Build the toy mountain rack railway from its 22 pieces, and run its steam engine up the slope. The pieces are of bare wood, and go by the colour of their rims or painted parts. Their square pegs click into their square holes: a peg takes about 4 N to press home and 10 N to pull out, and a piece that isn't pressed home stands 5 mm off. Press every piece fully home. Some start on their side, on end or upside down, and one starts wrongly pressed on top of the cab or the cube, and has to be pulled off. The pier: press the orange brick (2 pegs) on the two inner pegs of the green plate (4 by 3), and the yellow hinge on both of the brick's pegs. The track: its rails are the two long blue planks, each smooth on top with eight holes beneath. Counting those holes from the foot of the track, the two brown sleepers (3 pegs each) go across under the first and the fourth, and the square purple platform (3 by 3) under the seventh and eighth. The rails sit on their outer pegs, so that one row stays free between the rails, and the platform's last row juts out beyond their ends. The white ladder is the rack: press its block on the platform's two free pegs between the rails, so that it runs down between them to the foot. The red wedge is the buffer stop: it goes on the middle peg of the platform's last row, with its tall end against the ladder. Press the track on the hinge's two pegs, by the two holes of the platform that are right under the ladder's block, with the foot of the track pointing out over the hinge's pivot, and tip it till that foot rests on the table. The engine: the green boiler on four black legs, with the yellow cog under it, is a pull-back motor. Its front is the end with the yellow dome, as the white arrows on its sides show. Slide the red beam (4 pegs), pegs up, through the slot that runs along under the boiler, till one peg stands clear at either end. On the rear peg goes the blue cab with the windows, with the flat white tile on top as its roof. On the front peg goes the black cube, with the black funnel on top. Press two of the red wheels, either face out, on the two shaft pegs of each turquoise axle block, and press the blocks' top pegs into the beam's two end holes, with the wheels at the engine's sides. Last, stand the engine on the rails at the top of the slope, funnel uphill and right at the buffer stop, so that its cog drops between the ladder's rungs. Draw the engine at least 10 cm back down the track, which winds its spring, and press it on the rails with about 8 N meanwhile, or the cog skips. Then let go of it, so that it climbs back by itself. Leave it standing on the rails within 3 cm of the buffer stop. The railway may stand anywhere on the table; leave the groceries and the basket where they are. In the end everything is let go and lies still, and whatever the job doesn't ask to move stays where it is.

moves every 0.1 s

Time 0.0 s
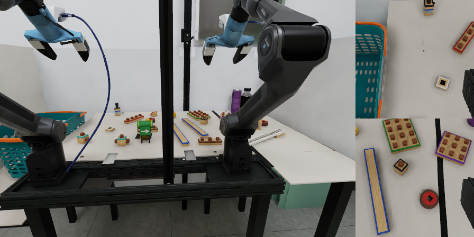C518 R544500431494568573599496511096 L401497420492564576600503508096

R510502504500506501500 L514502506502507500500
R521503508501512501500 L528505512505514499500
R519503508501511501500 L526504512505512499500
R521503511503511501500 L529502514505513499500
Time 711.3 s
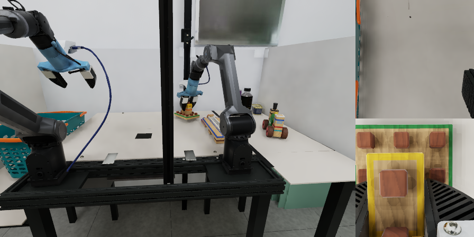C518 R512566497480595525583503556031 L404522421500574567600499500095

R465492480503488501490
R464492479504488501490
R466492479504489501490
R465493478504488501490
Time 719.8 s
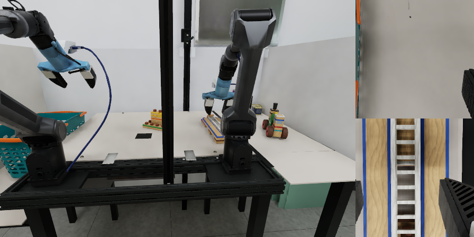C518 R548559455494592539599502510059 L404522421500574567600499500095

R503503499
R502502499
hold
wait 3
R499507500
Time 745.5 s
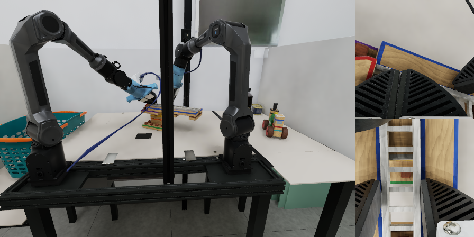C518 R488550457469594513543502590031 L473546464548553570586457473000

L503478505505500497500
L503478506505500497500
L503478506505500497500
L504478506505500497500
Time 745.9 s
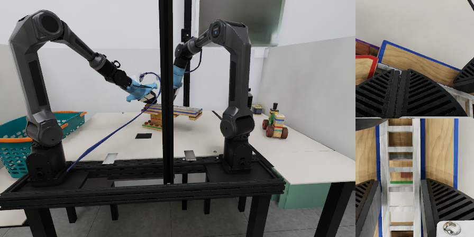C518 R488550457469594513543502590031 L472546463548553570586457474000

L504480506505500497500
L504481506506500497500
L504482506505500497500
L504483505505500497500
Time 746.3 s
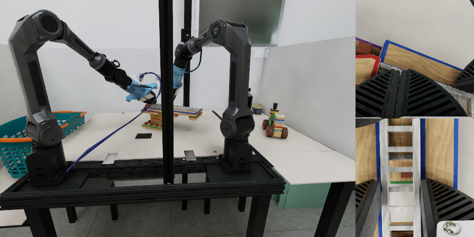C518 R488550457469594513543502590031 L472546463547554570587457475000

L504484505505500497500
L504486504504501497500
L503489504504500498500
L503493503502500498500
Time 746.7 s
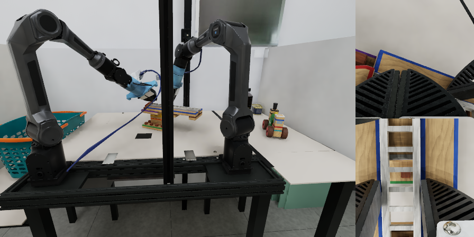C518 R488550457469594513543502590031 L473543464548551571586457473000

L501496501
L500499501
hold
hold
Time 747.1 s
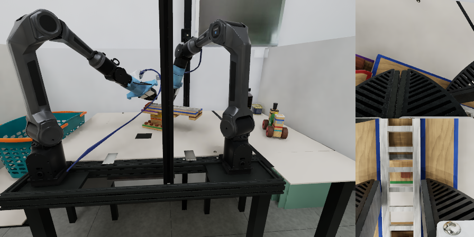C518 R488550457469594513543502590031 L473542465548550572586456473000

hold
hold
L496498494506503502540
L492496488512505503540
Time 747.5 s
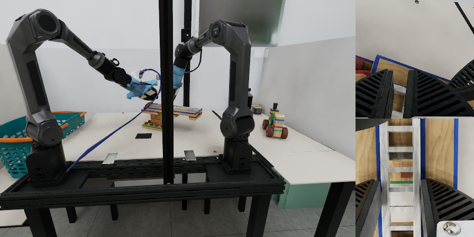C518 R488550457469594513543502590031 L473541464549548573585457470020

L486499479516507506540
L481503474518508508540
L477508470517507509540
L475511468516507509538
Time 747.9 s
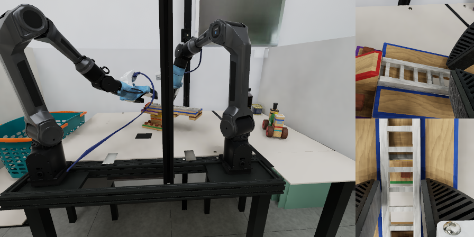C518 R488550457469594513543502590031 L467542455553538576585470456080

L482508476512505508522
L485509478511504507508
L486509480510504507500
L485511480509503507500
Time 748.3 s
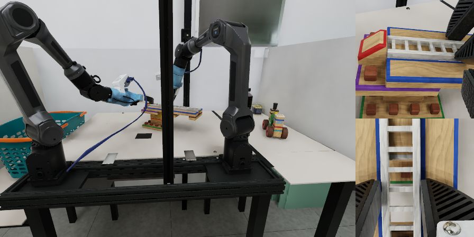C518 R488550457469594513543502590031 L462545447555532577583483448094

L487509484507502505500
L490509487506502505500
L491509490506502505500
L492509491505502505500
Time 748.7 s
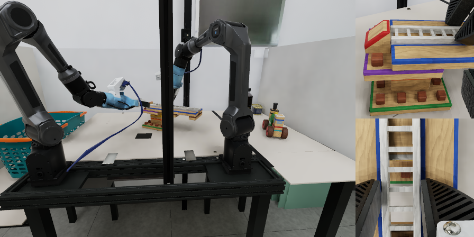C518 R488550457469594513543502590031 L459546444555529578583490445094

L494510492504502505500
L495512492502501505500
L494513493502501505500
L494513493501501505500
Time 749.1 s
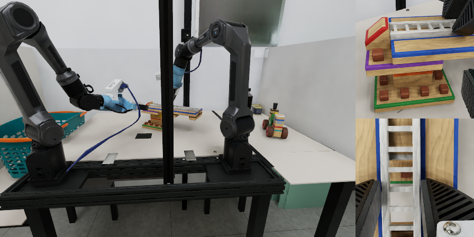C518 R488550457469594513543502590031 L458548442556527578582497442094

L494512494501500504500
L496510496
L497509497
L497508498
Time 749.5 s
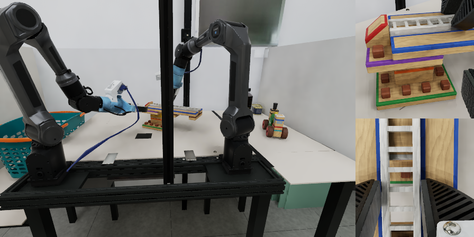C518 R488550457469594513543502590031 L457548441556526578581500442094

L497508499
L496508499
L496508498
L497507499
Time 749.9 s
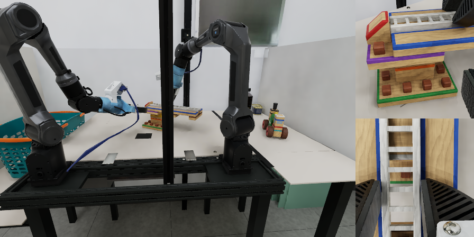C518 R488550456469594513543502590031 L457549441556527578582500442094

L498505499
L499502500
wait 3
R501501500501500503490
R503501500502501505490
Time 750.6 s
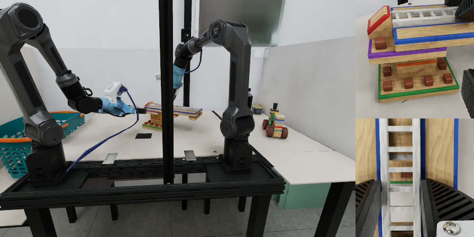C518 R488550456468594513543502590031 L456550440555528579582500443094

R505503500504501508490
R504505499505501510490
R504506500506501511490
R503506500506501512490
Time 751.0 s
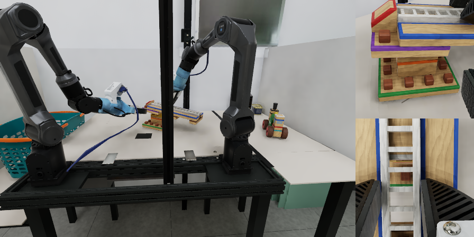C518 R489550456458589518543502590031 L456550440555528579582500443094

R503507500506501512490
R503507500506501512490
R503507499505501511490
R503506499505501510490
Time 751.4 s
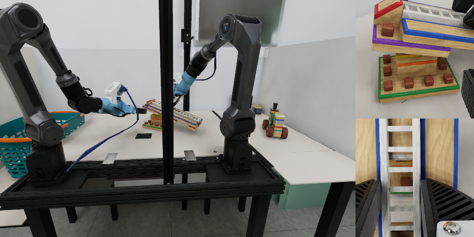C518 R490552455448583522543502590031 L456550440555528579582500443094

R503506499504501509490
R503505499504501508490
R502505499503501508490
R502505499503501507490
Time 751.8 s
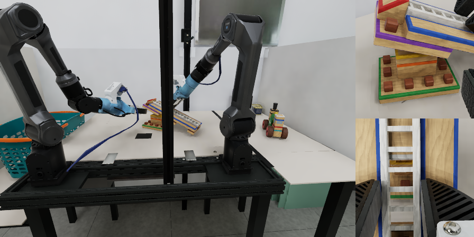C518 R491553455441576526542502591031 L456550440555528579582500443094

R502504499502501506490
R502504499502501505490
R501503499501501504490
R501502499
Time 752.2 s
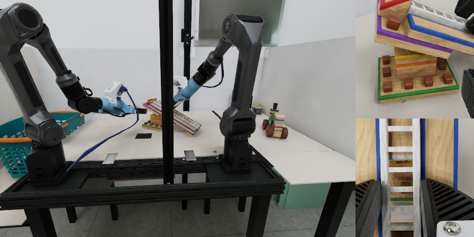C518 R491554455437572528542502591031 L456550440555528579582500443094

R501502499
R501502499
R501502499
R501502499
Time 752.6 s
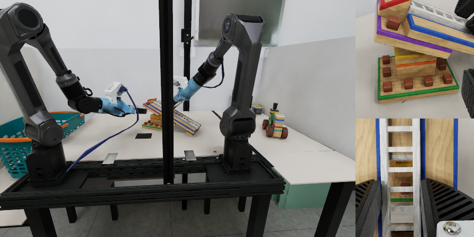C518 R491554455436571529542501591031 L456550440555528579582500443094

hold
hold
hold
hold
R501501500499501500526
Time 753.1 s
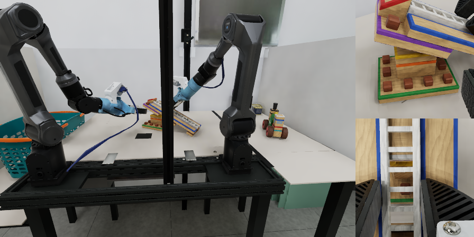C518 R491554455436571529542502591031 L456550440555528579582500443094

R501501500499501500526
R501501500499500500521
R500504499499499499505
R500504499
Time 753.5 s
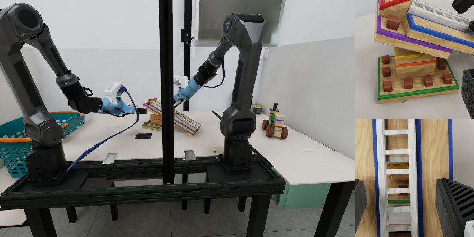C518 R491553455436570530544502590055 L456550440555528579582500443094

R500504499
R500504499
R500503499
R500502499
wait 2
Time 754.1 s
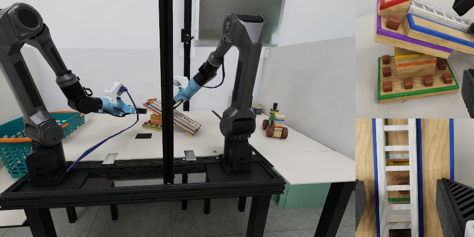C518 R492554455436571530544502590055 L456550440555528579582500443094

hold
hold
R504490498500500500517
R509480496501501500517
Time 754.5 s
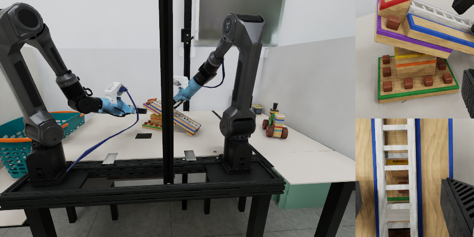C518 R492553455437571530544502590066 L456550440555528579582500443094

R523466498504505500510
R535456500507508500500
R542462502506511499500
R542472501504512498500
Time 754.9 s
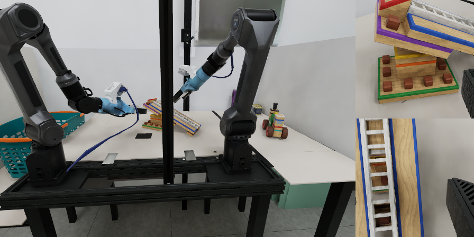C518 R501542456440570539551496586072 L456550440555528579582500443094

R541480500502513497500
R542485500501514497500
R543487499501514497500
R543488499501514498500
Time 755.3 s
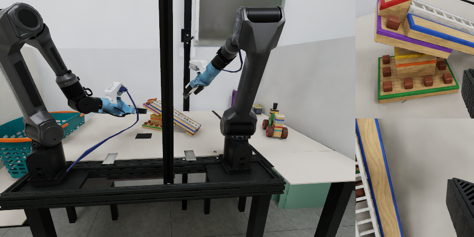C518 R517536457451571550565492575072 L456550440555528579582500443094

R543490498501515498500
R543491498500515498500
R540493497499515497500
R541495495498515497500
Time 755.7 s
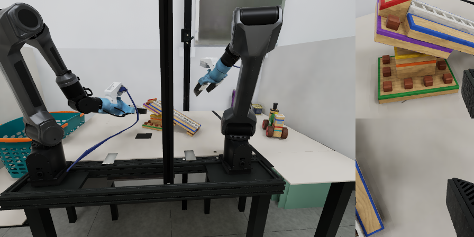C518 R531534457462572558577490563072 L456550440555528579582500443094

R543494495499515498500
R540494495499514498500
R539495495498515498500
R541496495497515498500
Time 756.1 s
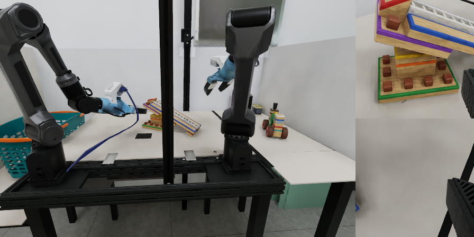C518 R545533457475575562587489549072 L456550440555528579582500443094

R539497495497515498500
R540498494497515499500
R541499493496515499500
R538500493496514499500
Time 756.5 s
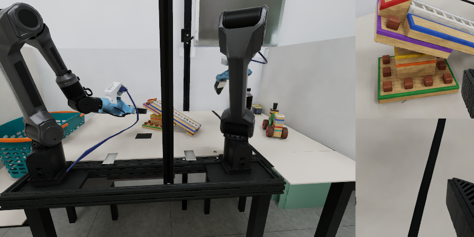C518 R559532455488577563594488533072 L456550440555528579582500443094

R539502492495514500500
R541504491494515501500
R539504491494514501500
R540505491493514501500
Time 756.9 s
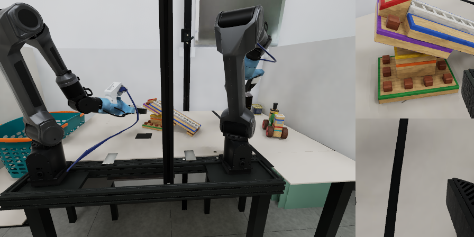C518 R572533453498580559598489518072 L456550440555528579582500443094

R541507490493514501500
R539507490493514502500
R539509488492513502500
R540510487492513503500
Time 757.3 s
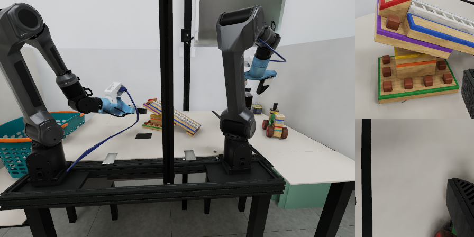C518 R586535450505585552600492503072 L456550440555528579582500443094

R538510488492513503500
R538512487491513503500
R538514486490513504500
R535515486490512504500
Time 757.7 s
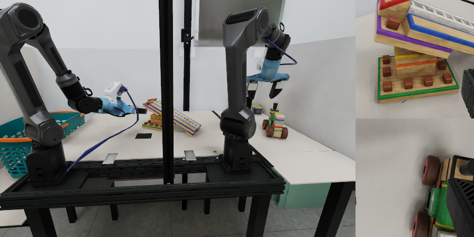C518 R599539447510590543599494490072 L456550440555528579582500443094

R534519486489512504500
R531521486489511504500
R528520487489510504500
R518514489493506503500
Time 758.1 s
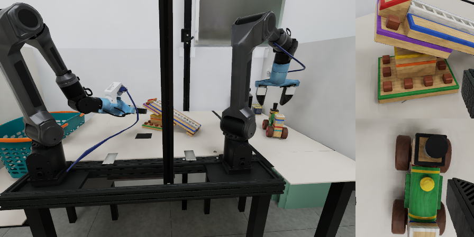C518 R608545444510594532598496480072 L456550440555528579582500443094

R512513491494504504500
R508514493494503504500
R507515494494503504500
R506514494495503503500
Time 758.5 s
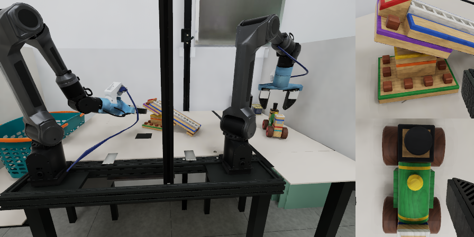C518 R612550443507597525597499476072 L456550440555528579582500443094

R505511494496502503500
R504509494497502502500
R504507495497502502500
R504507495497502502500
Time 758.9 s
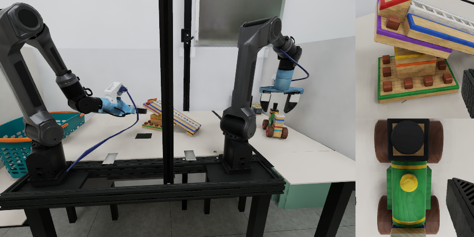C518 R613553442506597522597500474072 L456550440555528579582500443094

R505508495497502502500
R503506495497502502500
R501503495
R500501496
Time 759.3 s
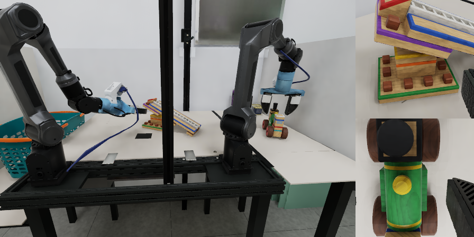C518 R614555442505598520596501473072 L456550440555528579582500443094

R500500496
R500500497
R500500497
R500500497
R500500498
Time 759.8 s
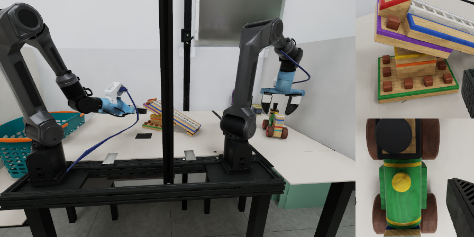C518 R614555441504598519596501472072 L456550440555528579582500443094

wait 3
R500508500
R500514500
R501518499
R501514500
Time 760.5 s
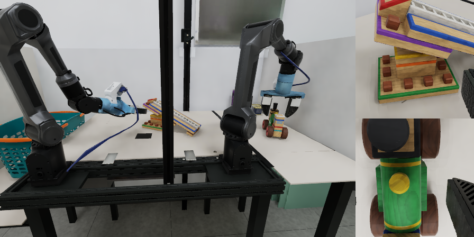C518 R614558440504598518596501471072 L456550440555528579582500443094

R500513500
R500512501
R500513501
R499513501
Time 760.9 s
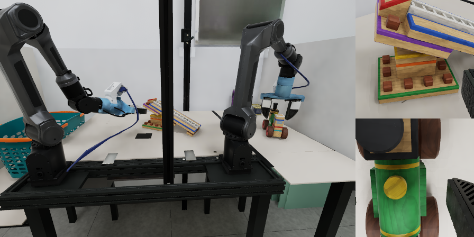C518 R614561440504598518596501471072 L456550440555528579582500443094

R499512501
R499512502
R499510502
R498507502
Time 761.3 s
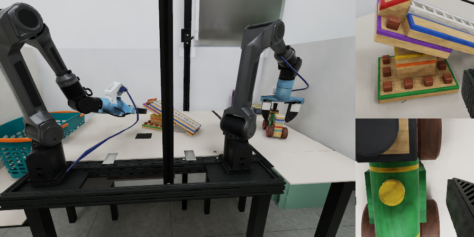C518 R615563440504598518596501471072 L456550440555528579582500443094

R498505502
R498504502
R498504502
R498504502
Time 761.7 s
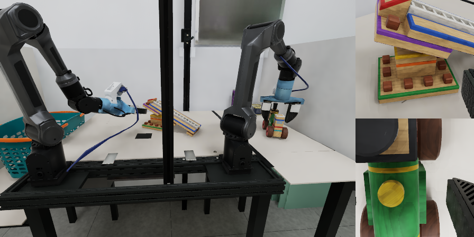C518 R615564440505598518596501471072 L456550440555528579582500443094

R498503502
R498502502
R498501501
R499500501
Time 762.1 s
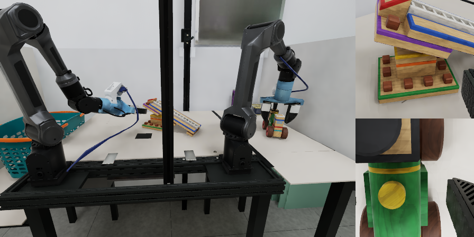C518 R614564440505598518596501471072 L456550440555528579582500443094

hold
hold
hold
R500499500500499500460
R500499500500499500460
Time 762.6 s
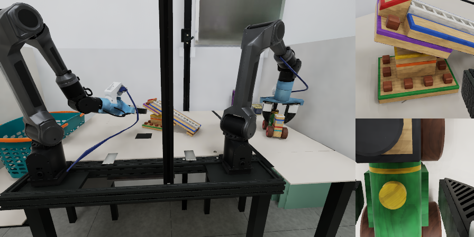C518 R614564440504598518596501472052 L456550440555528579582500443094

R500499500500499500460
R500499500500500500460
R500499500500500500460
R500500500500500500460
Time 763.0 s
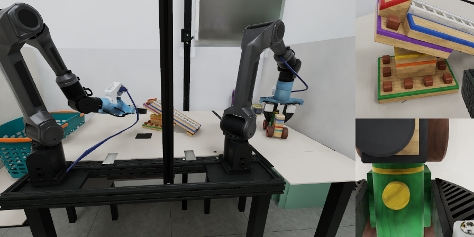C518 R614564440504598518596501472045 L456550440555528579582500443094

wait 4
R488490504502497500490
R477480508504493499490
R465478511505490500490
R459477513506489500490
R459479513506489500490
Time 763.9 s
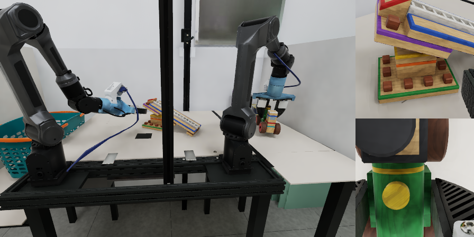C518 R604559443502597523598502482045 L456550440555528579582500443094

R459481512506489499490
R458482512506488499490
R459483511505488499490
R459483511506487499490
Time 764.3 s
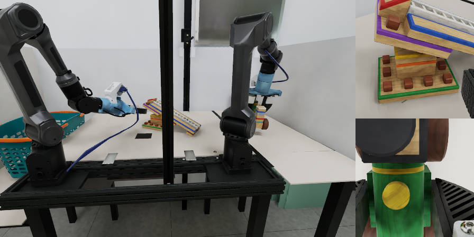C518 R592556447499596527600503494045 L456550440555528579582500443094

R458483510506487499490
R459484510506487499490
R458484509506487499490
R458484509506486499490
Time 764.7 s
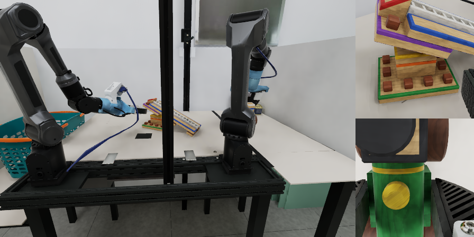C518 R579552450495595531600502509045 L456550440555528579582500443094

R459484508506486500490
R458484507506486500490
R457484507506485500490
R459485506506486500490
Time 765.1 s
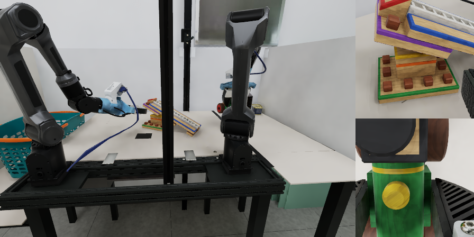C518 R565548452490593535597501526045 L456550440555528579582500443094

R459485505506486501490
R458485505506485501490
R461486504506486501490
R459485504506486501490
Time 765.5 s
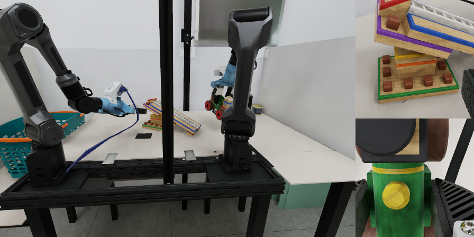C518 R552545454483592537591500542045 L456550440555528579582500443094

R458485503506485502490
R461485503505486502490
R460484503505486502490
R458483504506485502490
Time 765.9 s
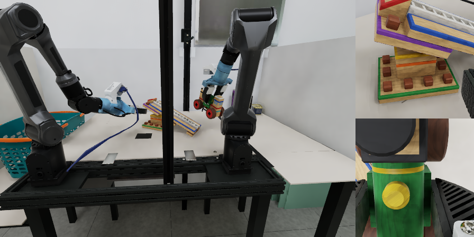C518 R537543453475590535581501558045 L456550440555528579582500443094

R460481505507486502490
R459480505507486503490
R458480505506486503490
R459481505506487503490
